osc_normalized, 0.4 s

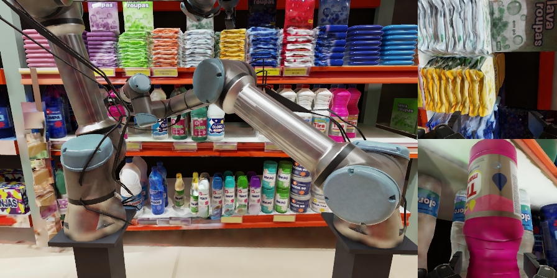R 575 507 162, 70 63 -34, -67 75 0, 80. L 448 -25 514, 96 -17 -24, 24 -4 97, 87. Camera -582 26 279, 97 4 -23, 4 -100 0

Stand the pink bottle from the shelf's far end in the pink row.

[0.002, 0.000, 0.001, 0.000, 0.000, 0.000, -0.84, 0.000, 0.000, 0.000, 0.000, 0.000, 0.000, -1.00]
